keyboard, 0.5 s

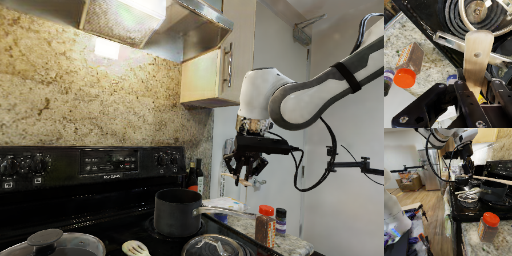R 165 146 622, -2 95 32, -100 -2 -1, 24. Camera 417, 0 -3 100, 100 -6 0

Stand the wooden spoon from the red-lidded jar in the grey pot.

> a114 r14 s45 k7 q4 l1 x24
